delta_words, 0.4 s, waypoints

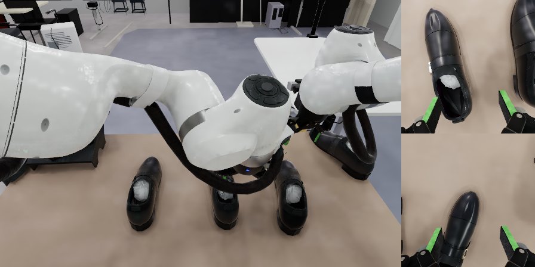R 300 483 560, -2 99 14, 99 0 16, 88. L 109 498 420, 5 95 31, 99 -1 -15, 88. Camera 628, 0 63 78, 100 0 0

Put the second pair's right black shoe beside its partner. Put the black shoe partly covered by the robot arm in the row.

R right 147 up 3 away 57 ccw 6 L right 150 down 4 near 17 tipaway 5 cw 4
